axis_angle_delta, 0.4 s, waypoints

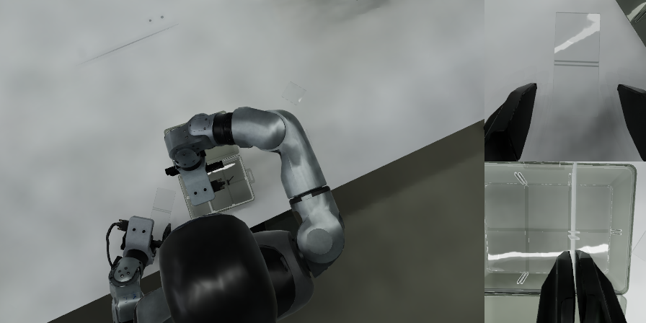R 189 21 75, -39 3 -92, 7 100 0, 2. L 142 165 43, 49 -36 -79, -58 -82 1, 64. Camera 117 -45 864, 10 -5 -99, -39 -92 1

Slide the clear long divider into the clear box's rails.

right position: -0.1 0.0 -0.4; rotation: -0.15 0.91 -0.39 0.4; gripper: 0.0
left gripper: 6.4
